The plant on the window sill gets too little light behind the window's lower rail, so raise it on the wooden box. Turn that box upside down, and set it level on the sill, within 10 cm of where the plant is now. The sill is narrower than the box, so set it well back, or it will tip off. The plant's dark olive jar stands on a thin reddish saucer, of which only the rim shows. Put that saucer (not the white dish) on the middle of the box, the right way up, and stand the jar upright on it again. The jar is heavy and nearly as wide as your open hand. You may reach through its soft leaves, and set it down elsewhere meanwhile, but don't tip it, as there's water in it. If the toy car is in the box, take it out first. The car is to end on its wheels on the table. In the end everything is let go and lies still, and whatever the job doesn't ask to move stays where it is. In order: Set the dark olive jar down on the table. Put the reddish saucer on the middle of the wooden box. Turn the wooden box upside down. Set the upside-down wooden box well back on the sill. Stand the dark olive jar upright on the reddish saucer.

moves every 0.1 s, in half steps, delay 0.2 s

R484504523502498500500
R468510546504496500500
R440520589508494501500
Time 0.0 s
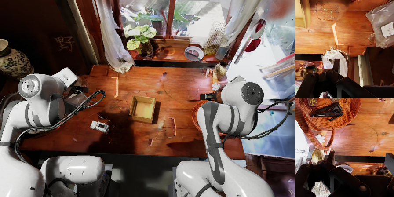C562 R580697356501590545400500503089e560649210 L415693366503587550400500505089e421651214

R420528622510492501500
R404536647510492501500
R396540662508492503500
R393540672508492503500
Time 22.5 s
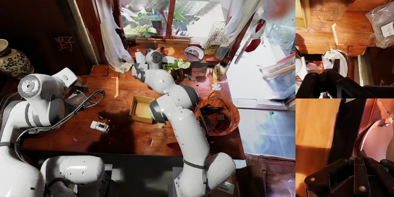C562 R502770481486577562483436575003e530678339 L415693366503587550400500505089e421651214

R502502496
R502502496
R502502496
R502502496
R502502496
R502502496
R502502496
R502502496
R502502496
R502502496
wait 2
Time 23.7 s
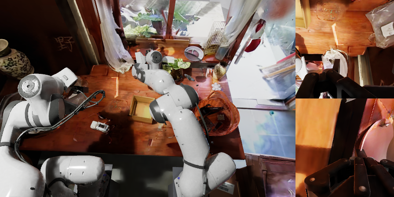C562 R502770481486577562483436575003e530678339 L415693366503587550400500505089e421651214

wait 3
R499484494 L516516505490500501500
R497468488 L533532513480502502500
R498448482502500500498 L560558523461504505491
R498428480506500502498 L583576535448504504491
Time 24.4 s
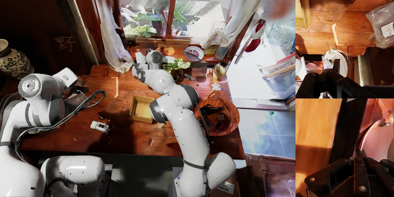C562 R503770480487577562483437576003e530676339 L415694366502587549400500505089e421649216

R504392476512500503498 L606588547435504505487
R514366473516500503498 L618598558427504506494
R559372465516502503498 L623604562423506506488
R602386458512502503498 L627608567419506505493
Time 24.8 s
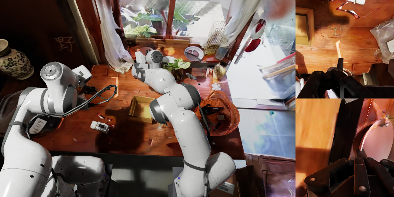C562 R503763477487577563484436575003e530670336 L425705368499596528400497507076e422638230

R648412454508504503498 L627610569419504505488
R677430452506504502498 L627610569419504507494
R688436453506506500498 L627608569419504507488
R688438453506506500498 L627608569419504507494
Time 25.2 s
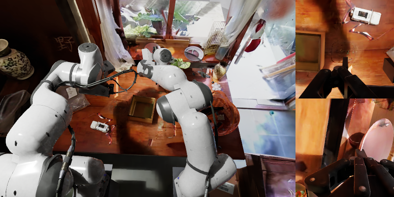C562 R517750472487574566487433573003e539656330 L442721374495600491401496512062e424625265

R682438455506506500498 L625606569421502508487
R680438459508506501498 L623604568423502508492
R668440464508506501498 L613600566431502506489
R657442471508506501498 L605598563437502507495
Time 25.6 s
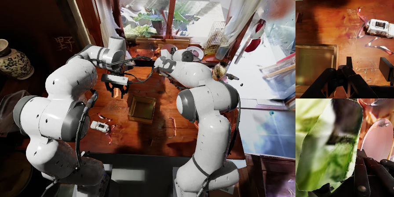C562 R546746464490575566489433574003e556646326 L459738380490589455401498517049e431630305

R622450480508506499498 L580594549453502506495
R589458489506506500498 L559590537466500503500
R548466500506504500498 L536570525480500502500
R521470508506502502498 L521546516490498501500
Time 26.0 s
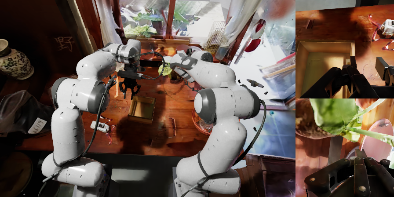C562 R569741458492574567491433574003e569641320 L472754386486571431402499519041e439650335

R509472513506500502498 L513516513
R511472515506502502498 L509494509
R517472517506502502498 L507484507
R519470518506504502498 L506484502
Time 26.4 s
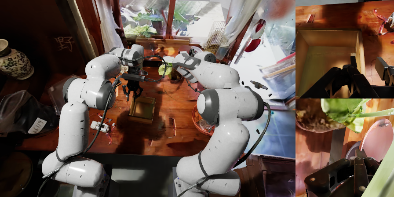C562 R571741456492574567490433574003e571640319 L474765387486567427402500519040e441661343

R517472517506502502498 L506486500
R511480517 L506488499
R505490512 L506490499
R499500510 L504494498
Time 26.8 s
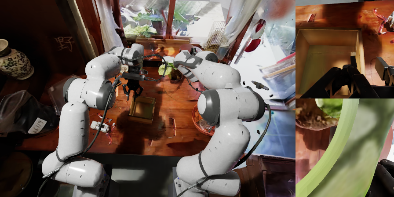C562 R573738457492573568492431572003e571639318 L474764388486567427402500519040e441662343

R498506506
R496508504
R498508504
R500506504
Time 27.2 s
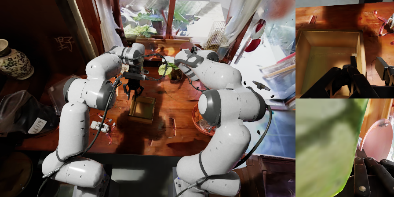C562 R574736458492572569492431572003e572639318 L475762388486567427402500519040e442662343

R502506504
R502504504
R502502504
hold
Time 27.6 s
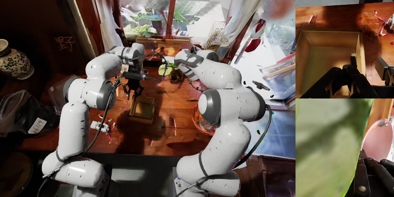C562 R573737458492572569492431572003e572640318 L475762388486567427402500518040e442662343

hold
hold
hold
hold
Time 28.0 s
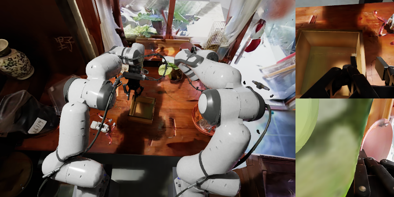C562 R573737459492572569492431572003e572640319 L475762388486567427402500518040e442662343

L499522494
L495540488
L495544486
L495548484500502498500
L495544484
L495540484
L495534486
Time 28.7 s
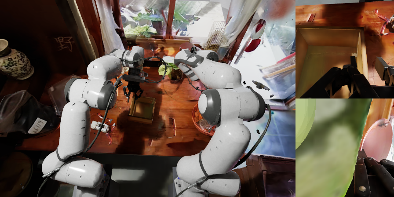C562 R573737459492572569492431572003e572640319 L475768386486565426402499518040e442663344

L495528486504504498500
L495524488504504496500
L493522487504504496500
L493522487504504496500
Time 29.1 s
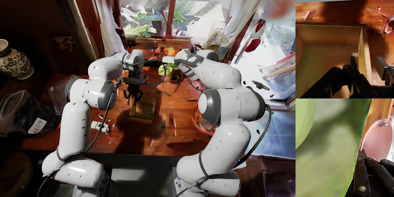C562 R573737459492572569492431572003e572640319 L474772384486565425402499518040e442664344

L493520487
L493514489
L495508494
L494506496504502498460
